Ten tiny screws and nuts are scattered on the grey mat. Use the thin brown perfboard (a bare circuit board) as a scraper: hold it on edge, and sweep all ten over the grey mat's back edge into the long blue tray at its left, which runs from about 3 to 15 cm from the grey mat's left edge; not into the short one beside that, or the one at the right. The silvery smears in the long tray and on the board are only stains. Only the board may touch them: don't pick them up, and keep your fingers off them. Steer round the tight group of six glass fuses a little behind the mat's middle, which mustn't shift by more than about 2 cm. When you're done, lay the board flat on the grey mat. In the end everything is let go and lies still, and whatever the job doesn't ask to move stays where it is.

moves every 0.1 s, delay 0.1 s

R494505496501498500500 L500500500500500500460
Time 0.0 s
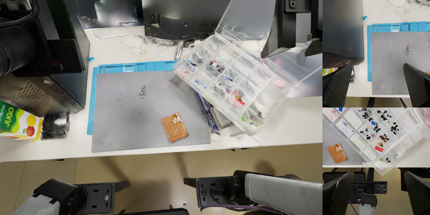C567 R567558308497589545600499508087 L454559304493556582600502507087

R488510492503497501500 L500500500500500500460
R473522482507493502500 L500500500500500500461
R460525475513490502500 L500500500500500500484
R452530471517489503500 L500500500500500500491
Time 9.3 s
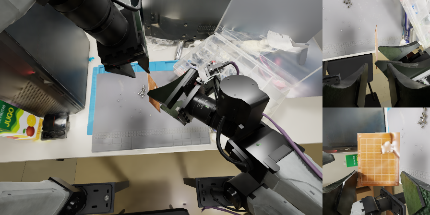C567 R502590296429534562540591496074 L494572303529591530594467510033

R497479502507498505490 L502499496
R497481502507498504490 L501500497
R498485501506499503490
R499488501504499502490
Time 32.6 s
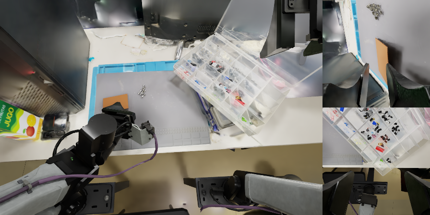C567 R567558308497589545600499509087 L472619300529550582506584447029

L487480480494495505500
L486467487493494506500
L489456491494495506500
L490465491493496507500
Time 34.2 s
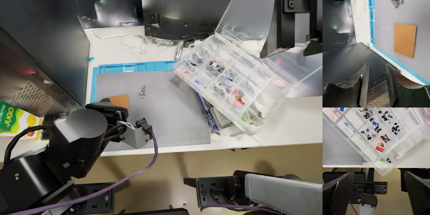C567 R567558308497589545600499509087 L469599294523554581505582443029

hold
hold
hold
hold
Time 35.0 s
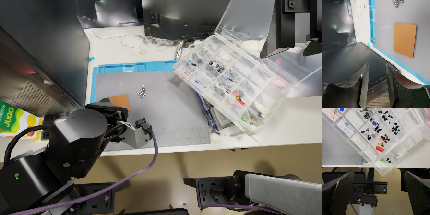C567 R567558308497589545600499509087 L469599294523554581505582443029

hold
hold
hold
hold
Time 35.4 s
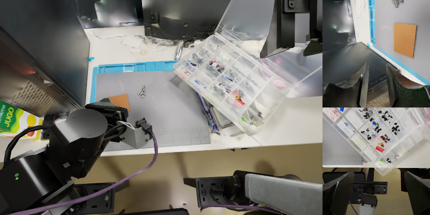C567 R567558308497589545600499509087 L469599294523554581505582443029

done
